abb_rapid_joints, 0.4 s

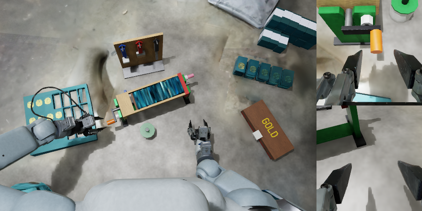R joints -79 49 -20 92 39 14 38, 333 -215 82, 82 1 -57, 2 -100 0, 66. L joints 4 -16 87 -94 -41 -10 20, 321 243 160, 21 -61 -76, -95 -32 -1, 44. Camera 126 -12 1329, 23 -1 -97, -3 -100 0
T_ROB_R: MoveAbsJ [-78.8,49.5,-20.0,92.0,39.3,14.1,37.7], vmax, fine, tool0;
T_ROB_R: g_MoveTo 66.2;
T_ROB_L: MoveAbsJ [3.8,-16.5,86.8,-93.8,-40.8,-10.4,19.9], vmax, fine, tool0;
T_ROB_L: g_MoveTo 44.1;

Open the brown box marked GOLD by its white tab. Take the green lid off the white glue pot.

T_ROB_R: MoveAbsJ [-80.6,50.8,-17.1,92.3,42.9,16.9,44.4], vmax, fine, tool0;
T_ROB_R: g_MoveTo 65.6;
T_ROB_L: MoveAbsJ [1.7,-13.4,85.9,-104.4,-42.3,-1.0,15.7], vmax, fine, tool0;
T_ROB_L: g_MoveTo 49.8;
